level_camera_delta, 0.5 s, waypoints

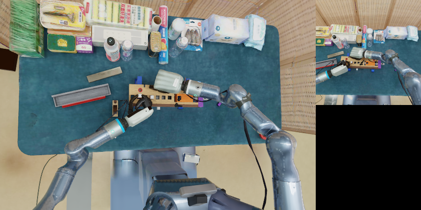R 158 792 98, -23 90 -37, -96 -14 25, 0, tips -13 101 103, -34 106 135, -40 78 98, -55 78 85, -68 79 71. L 76 755 72, 0 50 87, 100 3 -2, 13, tips -7 100 111, 11 112 144, 17 79 86, 33 80 75, 51 81 70. Camera 948, 20 98 4, 98 -20 0

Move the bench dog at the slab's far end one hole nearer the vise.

R507513497501498496500t500500500i500499500 L501500500500500500487t500500500i500500500l500500500
